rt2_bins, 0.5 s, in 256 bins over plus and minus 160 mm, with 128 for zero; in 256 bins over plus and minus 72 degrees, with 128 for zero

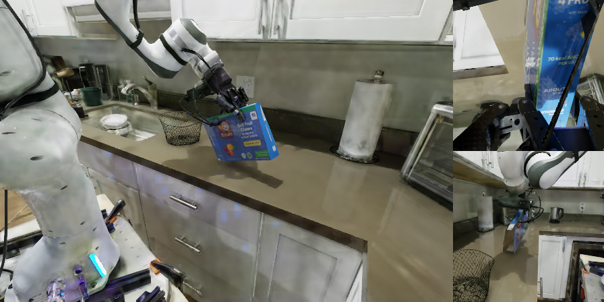R 501 -53 221, 17 -70 -69, 98 18 5, 39. Camera -19 -499 430, 63 64 -44, 72 -70 2

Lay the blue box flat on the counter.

0 134 92 140 108 124 128 145
